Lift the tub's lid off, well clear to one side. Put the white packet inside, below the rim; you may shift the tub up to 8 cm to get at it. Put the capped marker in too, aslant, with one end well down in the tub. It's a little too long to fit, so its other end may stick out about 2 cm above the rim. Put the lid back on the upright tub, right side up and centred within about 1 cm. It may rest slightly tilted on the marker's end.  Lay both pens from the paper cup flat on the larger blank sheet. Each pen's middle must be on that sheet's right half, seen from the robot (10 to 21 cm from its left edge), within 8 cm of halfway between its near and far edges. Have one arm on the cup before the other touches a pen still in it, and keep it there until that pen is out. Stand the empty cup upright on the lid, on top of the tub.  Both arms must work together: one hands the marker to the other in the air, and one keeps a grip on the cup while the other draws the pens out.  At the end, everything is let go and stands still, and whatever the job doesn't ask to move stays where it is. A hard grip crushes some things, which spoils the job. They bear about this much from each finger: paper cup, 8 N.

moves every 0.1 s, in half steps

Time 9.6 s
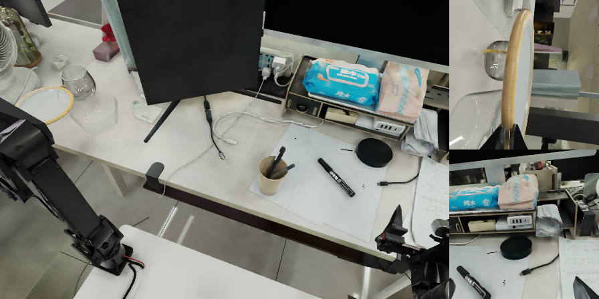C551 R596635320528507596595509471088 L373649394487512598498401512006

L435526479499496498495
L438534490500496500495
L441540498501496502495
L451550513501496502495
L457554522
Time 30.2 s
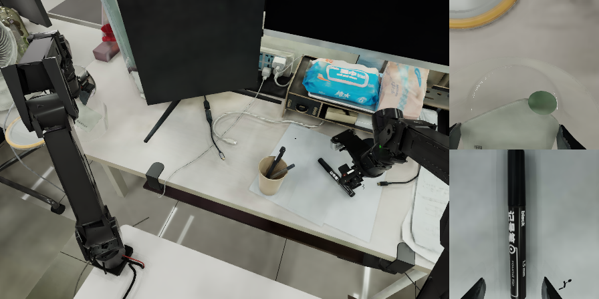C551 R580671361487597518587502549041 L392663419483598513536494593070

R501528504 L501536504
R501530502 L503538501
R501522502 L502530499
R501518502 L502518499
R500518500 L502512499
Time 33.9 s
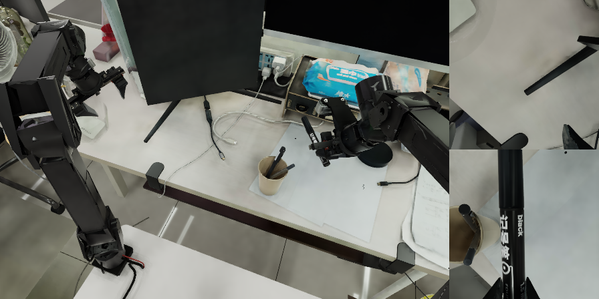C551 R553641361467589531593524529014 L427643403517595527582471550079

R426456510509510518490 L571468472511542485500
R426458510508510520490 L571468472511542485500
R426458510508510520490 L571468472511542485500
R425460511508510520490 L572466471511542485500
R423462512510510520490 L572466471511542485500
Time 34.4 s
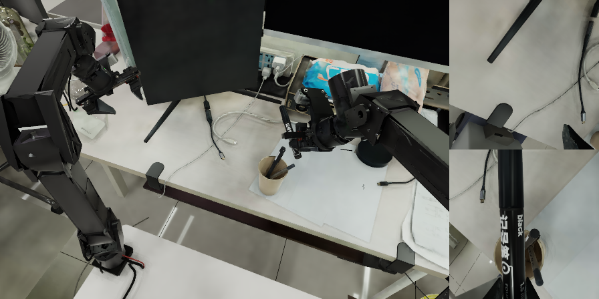C551 R536634362458583537590535525014 L442636396534590526589460520079

R423466512510510520490 L572466471511542485500
R425466513511510522490 L572468469510542483500
R425470513511510522490 L572466469512542482500
R425472513509510522490 L572464469512542482500
R424474513509510522490 L574462468513542484500
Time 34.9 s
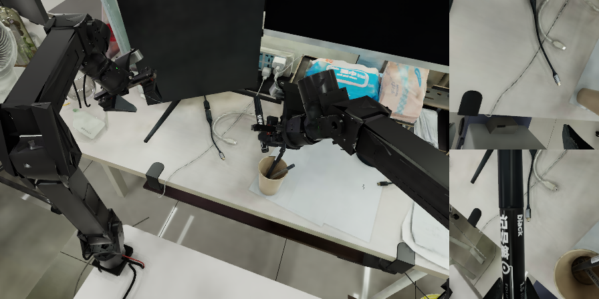C551 R519629363449574542586546523015 L456630389549585519587452493079

R424480513510510524490 L572462469513542484500
R422486514510510526490 L572462469512542482500
R421486517509510529490 L572462469512542482500
R421486519510510530490 L571462467512542482500
R421490519511510532490 L571462467512542482500
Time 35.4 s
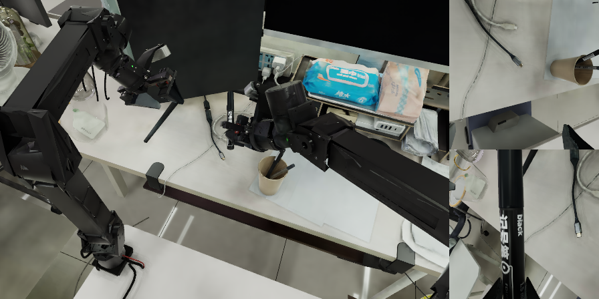C551 R500627364437560549576562521015 L472623381562578507573445460079

R421494517512510536490 L548474479507528486500
R421496517512510540490 L522484491503514490500
R426500519512510545490 L508492499500504496500
R435502520512510547490 L506492500
R457494517512508534490 L506494500
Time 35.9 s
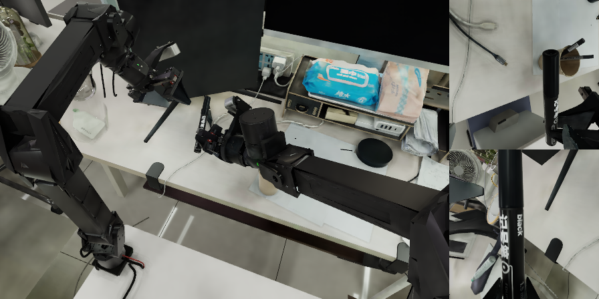C551 R483631365426539555557580521015 L475621379564576503568444453079

R467492513511508532490 L506494500
R469494515511508532490 L506494500
R470504512508506531490 L504496500
R480496510506506521490
R487488510508506520490
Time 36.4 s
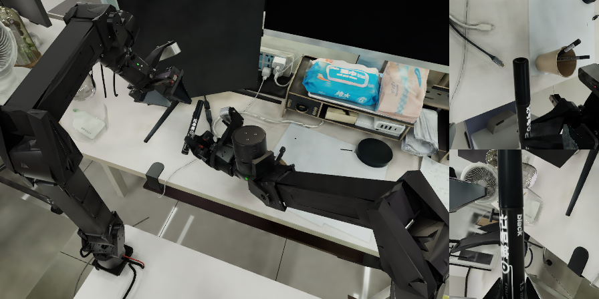C551 R477634367422523558542588522015 L476620379566575503567443452079

R488492507507504519490
R488500507507504517490
R488498507507504517490
R488494507507504519490
R490496506505504517490
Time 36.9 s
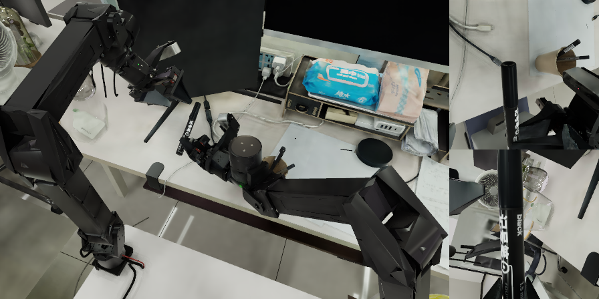C551 R474636368421513560533592523015 L476620379566575503567443452079

R493494505506504515490
R497490503504504511490
R499486503505504507490
R501486504504502505490
R501488504
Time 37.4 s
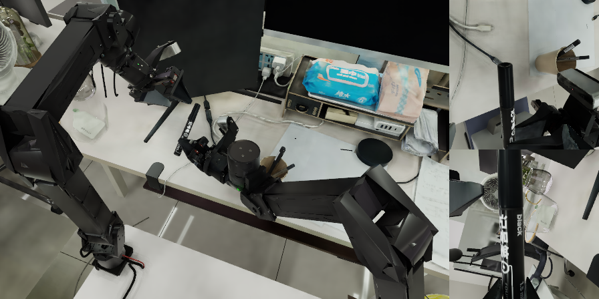C551 R474636368421510561530593523014 L476620379566575503567443452079

R501488504
R501488504504502505490
R501492502
R501496502
hold
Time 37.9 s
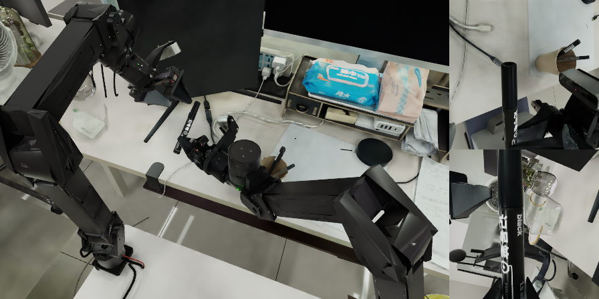C551 R473635368421507561528593525014 L476620379566575503567443452079

hold
hold
L512516502500500500460
L522532506500500500460
L517528506500498500469
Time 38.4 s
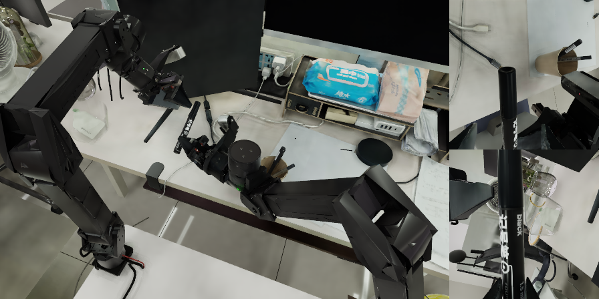C551 R474635368421507561528593525014 L478623379566575502566443451048

L513522506500496500488
L514522503
L514524503
L509516505
L506514504
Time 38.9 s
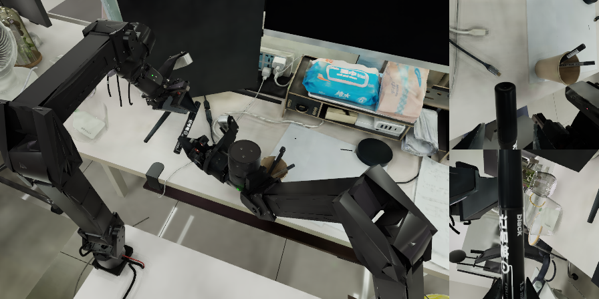C551 R474635368421507561528593525014 L482628380567574502565442451036

L505514502
L504516500
L505514502
L505516502
L503514503
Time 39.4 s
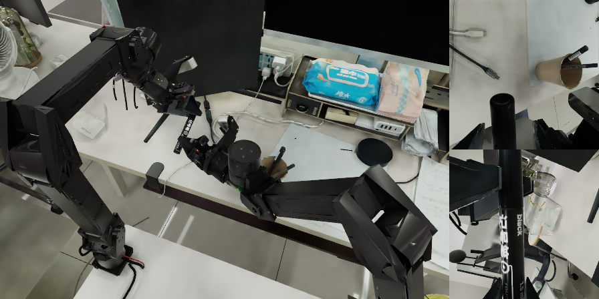C551 R474635368421507561528593525014 L484630380567574502565442451036

L499508503
L496504501
L496504500
L496504500
L496504500
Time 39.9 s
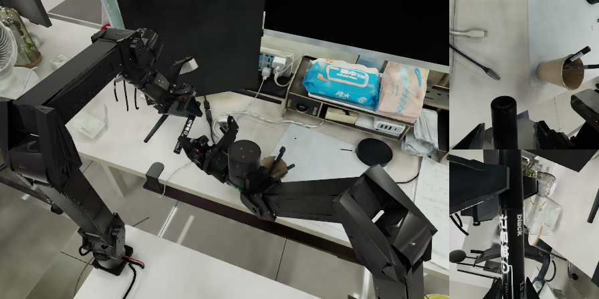C551 R474635368421507561528593525014 L484631380567574503566443452036

hold
hold
hold
hold
L500500500500500500464
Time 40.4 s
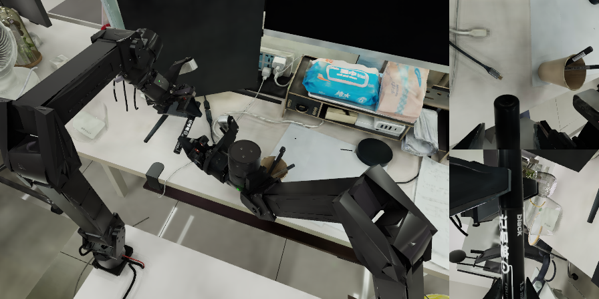C551 R474635368421507561528593525014 L484632380566575503567443452036

L500500500500500500464
L500500500500500500478
L498500501500500500485
L498500501500500500485
L498500501500500500485
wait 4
R501500502499500498521
R501500502499500498521
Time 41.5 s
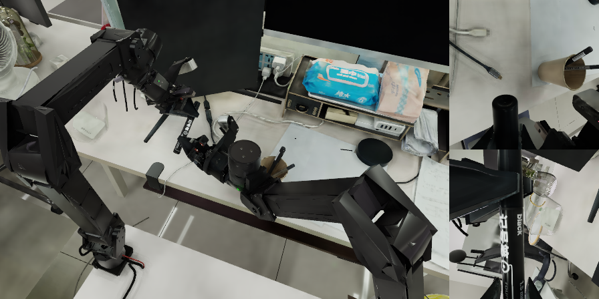C551 R474635368421507561528593524025 L484632380566575503567443452015

R500500500499500498516
L504500499
L504500499
hold
hold
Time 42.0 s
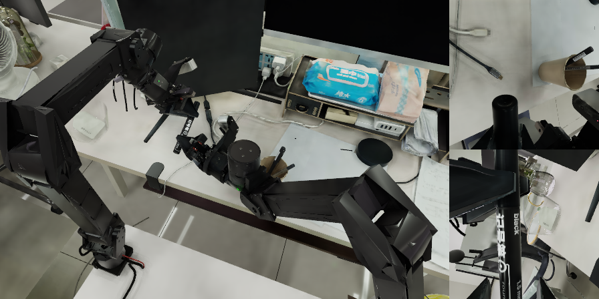C551 R474635368421508561529593524034 L484632380566575503567443452015

R520494481 L486500512
R542494464 L467502526501498502490
R546486447505502491500 L446506532498486505490
R542482442510504481500 L438508527497476508490
R538484439511504470500 L429510528496468512490
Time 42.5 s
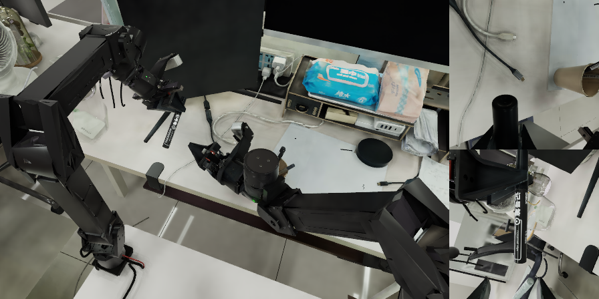C551 R482632358423512563536590527034 L474633386562578509574445460015

R538492439510504461500 L427512527494466513490
R548504448510504455500 L425512528494464513490
R557508454510504455500 L425512528495464515490
R566516465509502458500 L425512528495462515490
R569518472508502460500 L426512530495462515490
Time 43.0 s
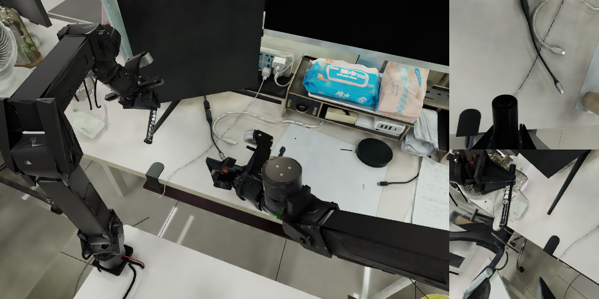C551 R493629348430526566559574533034 L459635392551584521586452483015

R572522480509500462500 L425512532495462515490
R574524485507498463500 L425512532495462515490
R574526490507496465500 L422512531495462515490
R572526491506494467500 L422512531495462515490
R570528491507492469500 L422512531495462515490
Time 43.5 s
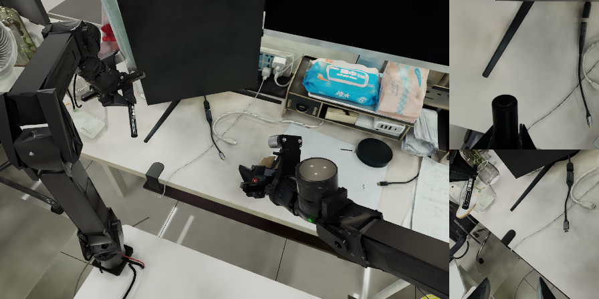C551 R510632345439538569576553538034 L442639400533590529592462511015

R568526492508492471500 L424510531495462515490
R568526492508490471500 L422510531495462515490
R568524492510490470500 L421512529496460517490
R568524488510490470500 L421512529496460517490
R568522486510488470500 L421510529498460516490
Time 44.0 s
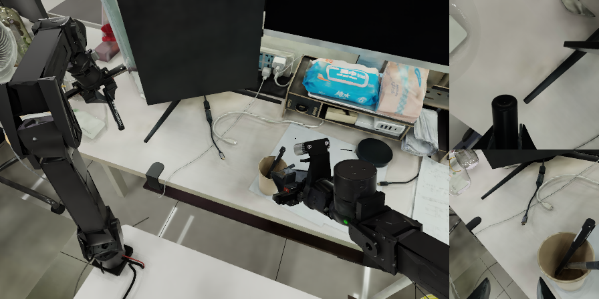C551 R529636344446546571584530545034 L424642408512594532587475542015

R568522486511486468500 L419510528498460516490
R567522484513486467500 L419512528496460517490
R565522480513486467500 L419512528495462515490
R565520478513486467500 L420512526495462515490
R537516485507488480500 L419510524496460517490
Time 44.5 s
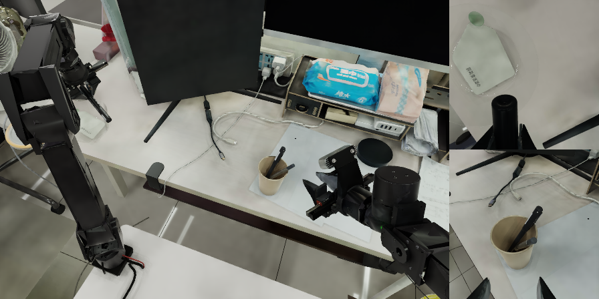C551 R545638341452549573585505553034 L408645415495595530575484564015

R509514490501492491500 L420510521496460517490
R493512494497494499500 L424510520495462515490
R496510495 L434510513494468513490
R496510495 L446508511496472512490
R494510496 L467502503497482508490
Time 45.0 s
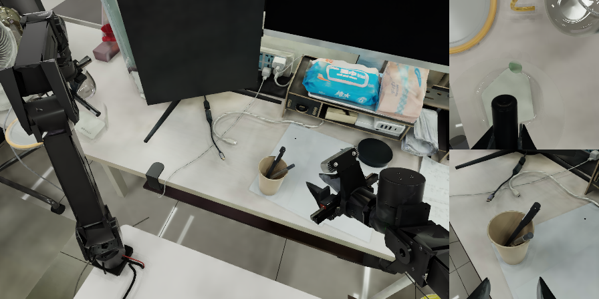C551 R546639341452550572583500555034 L393648421478595524557493582015

R497508497 L470500501497486508490
R499506498 L470500501497486508490
L468504502497486508490
L472504500497488508490
L476500499498490505490
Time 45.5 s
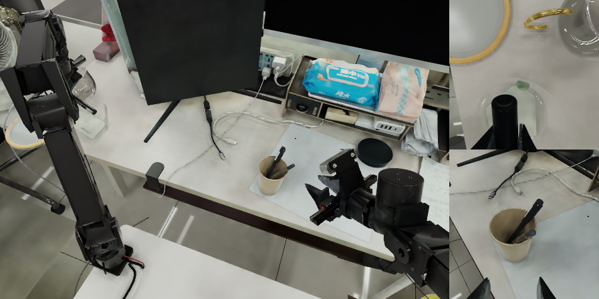C551 R546640340451551571583501556034 L388649423473594521550495586015

L477500501498490505490
L477500501498490505490
L478502498497490508490
L483500496496492506490
L487498494498494505490
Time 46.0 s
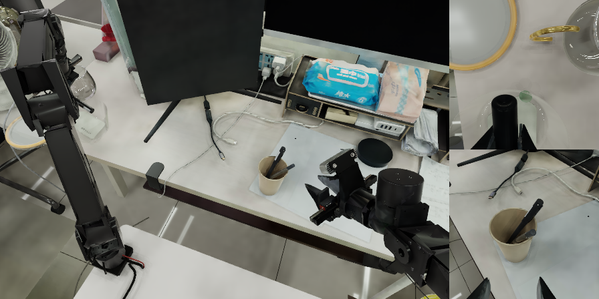C551 R546640340451551571583501556034 L385650424471594519546497589015

L491498495
L491498495
L491498495
L491496495
L494498496
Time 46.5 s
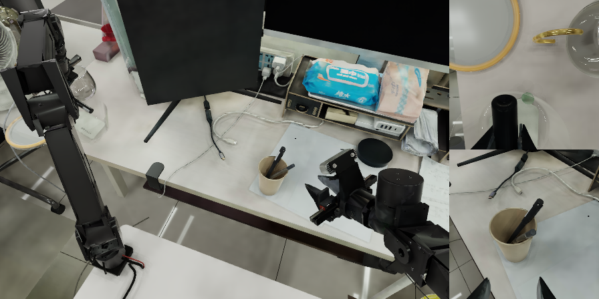C551 R546640340451551571583501556034 L384650424469594518545498589015

L497498497
hold
hold
hold
L501518497501500502490
L501538497502500506490
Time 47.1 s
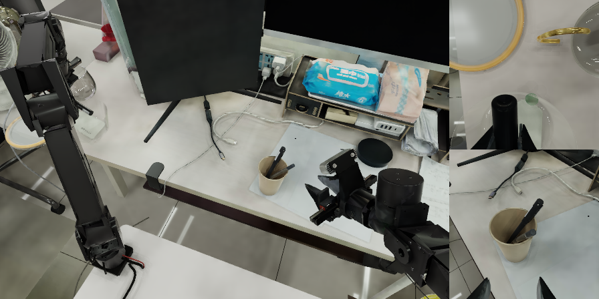C551 R546640340451551571583501556034 L384652422468593517544499590015

L501530504
L501522508506500504490
L502522506507500506490
L503528503504500505490
L503516507
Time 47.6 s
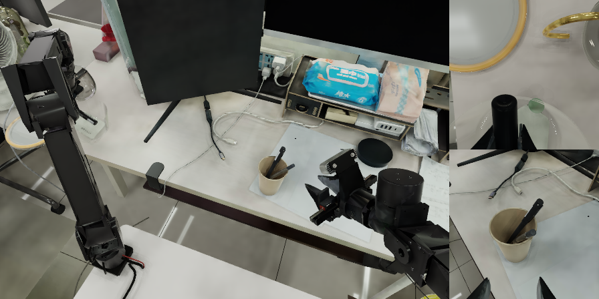C551 R546640340451551571583501556034 L385660422466592518544499590015

L501510508
L502512506503502503490
L503514503
L502512506503502503490
L501510504
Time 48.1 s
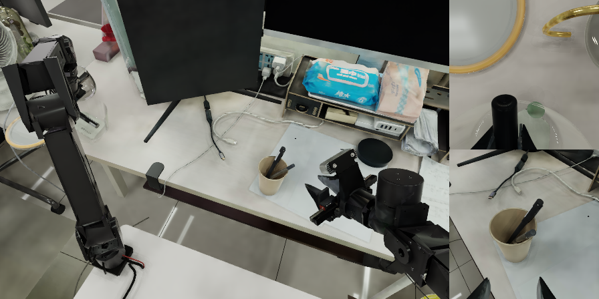C551 R546640340451551571583501556034 L385663422465592519544499590015

L501512504504502505490
L502508506
L500502506
L502498506
L501496504
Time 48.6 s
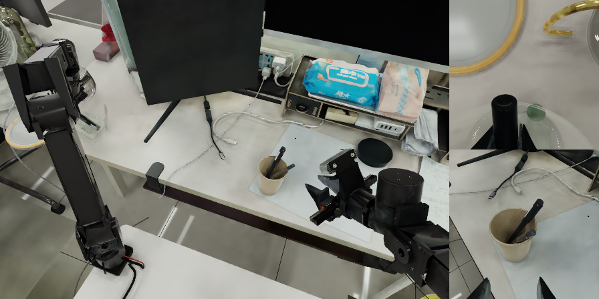C551 R546640340451551571583501556034 L385665422463591520545498589015

L501496504
L501496504
L501496504
L501498504
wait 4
L500498500500500500519
L500498500500500500519
L500500500500500500516
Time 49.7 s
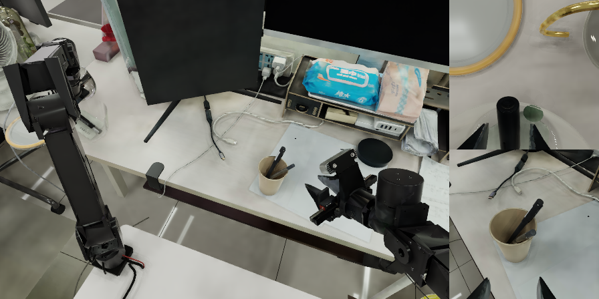C551 R546640340451551571583501556034 L385664423463590521545498589032

hold
hold
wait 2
L510476492
L517452484501498497500
L505446470517496493500
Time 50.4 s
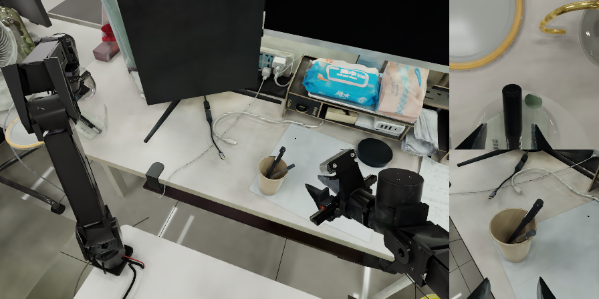C551 R546640340451551571583501556034 L387659421463590522545496589033

L489458457530494488500
L474476452536494483500
L474484461541496484500
L472496468541496484500
L470502473543498483500
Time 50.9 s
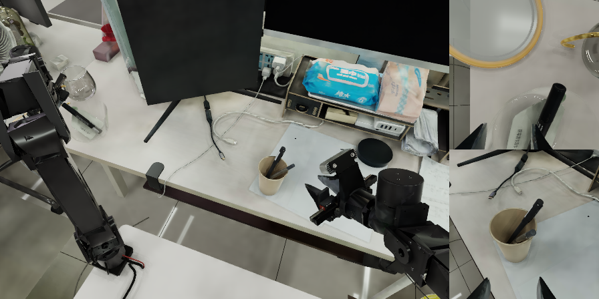C551 R546640340451551571583501556034 L381654409470585544536467587033

L465514477543498483500
L464522480543498483500
L461530483543498483500
L460532486543498483500
L461534488543498483500
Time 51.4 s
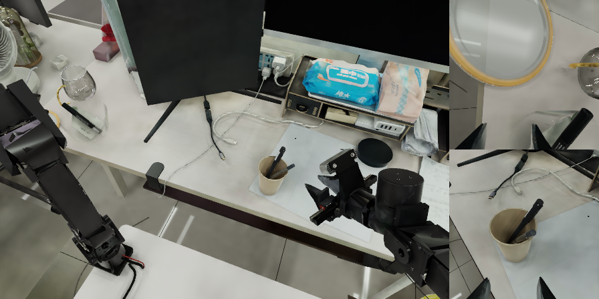C551 R546640340451551571583501556034 L371661401477572566525439575033

L461540490543498483500
L465540488545498482500
L466538490545498482500
L468532489545498482500
L472528490543498483500
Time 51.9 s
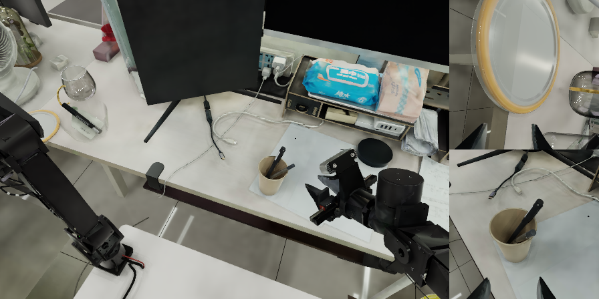C551 R546640340451551571583501556034 L361671396481552583510416554033

L485512495530500490500
L488508496527500491500
L489508494527500491500
L488516487525500488500
L496506495520502492500
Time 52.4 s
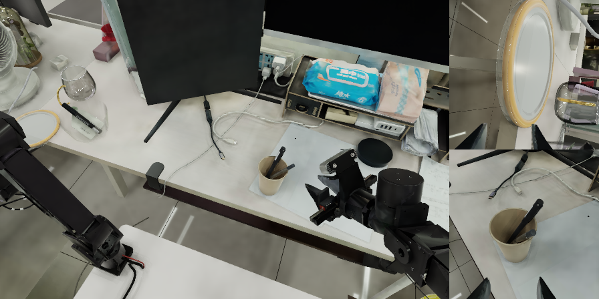C551 R546640340451551571583501556034 L357675393480537591501408538033

L499504496517504493500
L500504496517502493500
L499508492516502491500
L498506494517502493500
L498506494517502493500
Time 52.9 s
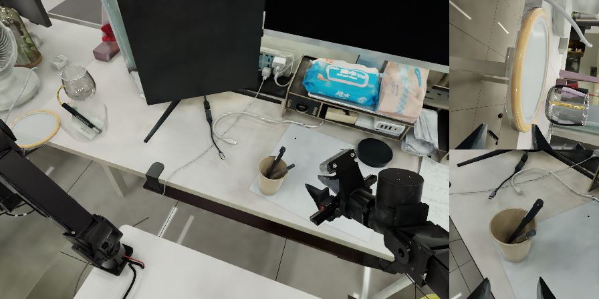C551 R546640340451551571583501556034 L355676392480529594497404529033

L500504494515502494500
L503500497509504496500
L506498498506504498500
L506500500504504499500
L506502500
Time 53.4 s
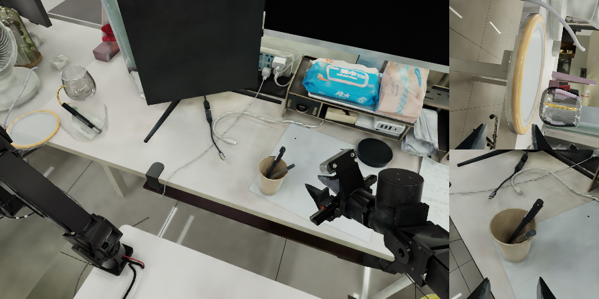C551 R546640340451551571583501556034 L353677391480525595494403524033

L508502499
L508500499
L506500500
L504502500
hold
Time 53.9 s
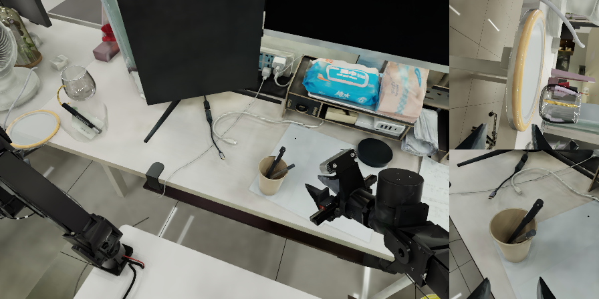C551 R546640340451551571583501556034 L354677391481524595494403523033

hold
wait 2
L497502514507500501500
L493504526514500503500
L493502531517500504500
L492496523512500504500
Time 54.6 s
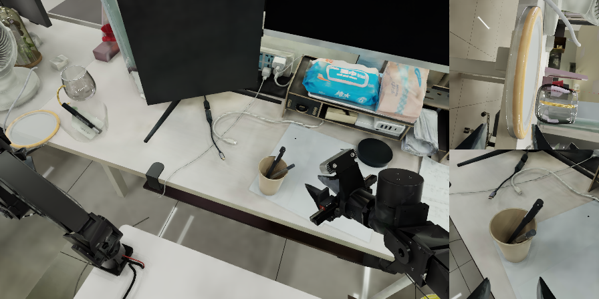C551 R546640340451551571583501556034 L354678395482517597495401516033

L492496518508498503500
L494498517
L494500517
L491500516
L491502516
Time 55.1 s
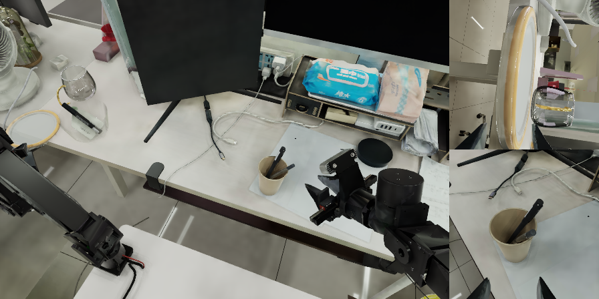C551 R546640340451551571583501556034 L353678398482514597496401513033

L493504514
L495502509
L495502504
L496502501
L496502501
L496502500
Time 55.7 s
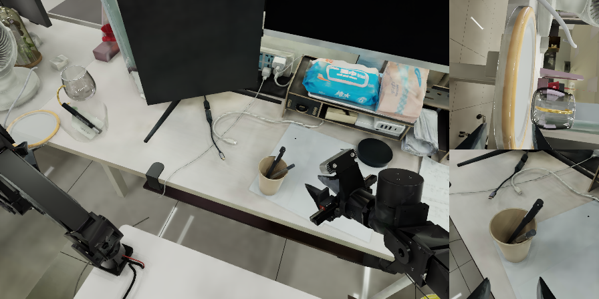C551 R546640340451551571583501556034 L353678400482514597496401513033

L496502500
hold
hold
hold
hold
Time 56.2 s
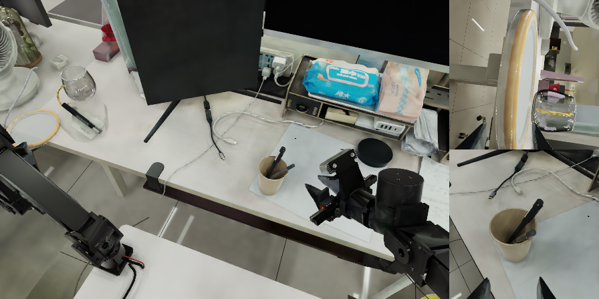C551 R546640340451551571583501556034 L352678400481514597496401514033

L501500502502500499467
L501500502502500499467
L500498500501500502480
L500498500501500502494
L500498500501500502494
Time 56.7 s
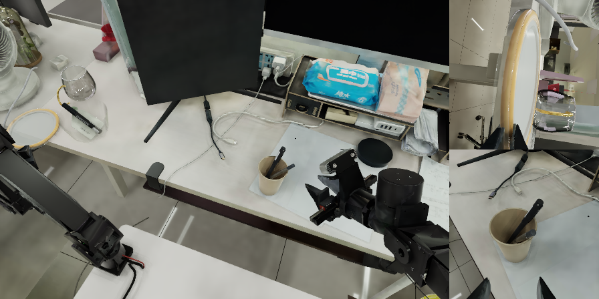C551 R546640340451551571583501556034 L352679400481514597495401513006

L500498500501500502494
L500474500
L500448500
L498430501
L497432499
L499464498
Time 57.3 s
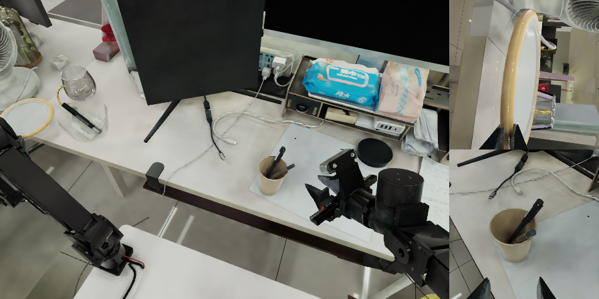C551 R546640340451551571583501556034 L352667400480513597497401512006

L501486497
hold
hold
L500496500
L500496500
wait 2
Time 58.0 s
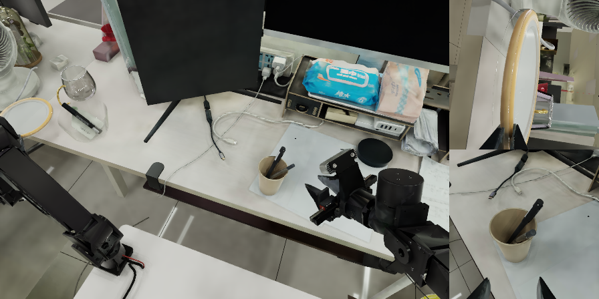C551 R546640340451551571583501556034 L352666400481514597496401513006

hold
hold
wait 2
L503474492501502502494
L509450484499504503494
L513436480500506504494
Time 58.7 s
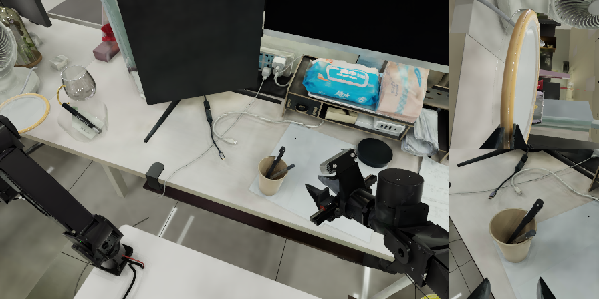C551 R546640340451551571583501556034 L353659398482513598498401513006

L520444479497506503494
L534454482497508503494
L543458485497510503494
L555472493497512503494
L564482498497512503494
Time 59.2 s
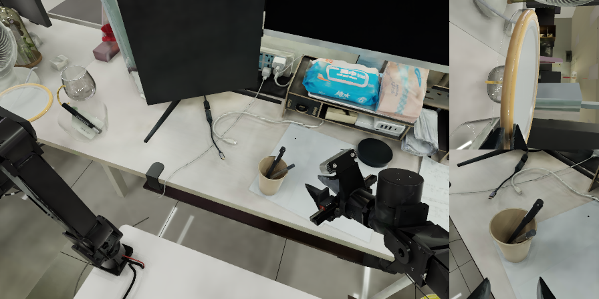C551 R546640340451551571583501556034 L362648395488513598504401514006

L571498504499514503494
L572504508499514503494
L569510511500516504494
L567510512499516507494
L565512511499516507494
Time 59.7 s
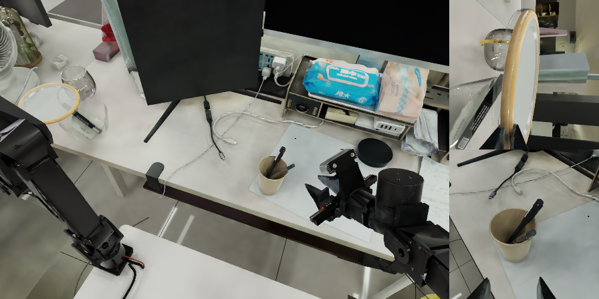C551 R546640340451551571583501556034 L377648396498514599508401514006

L555512508500516506494
L543512506500514504494
L526506505501508502494
L523506504501508502494
L523506504501508502494
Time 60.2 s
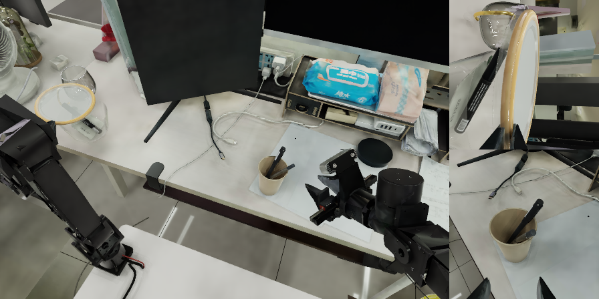C551 R546640340451551571583501556034 L386650397507514599512402513006

L525506503499508503494
L522506502499508503494
L520508503498506501494
L520510503500506500494
L520508501500506500494
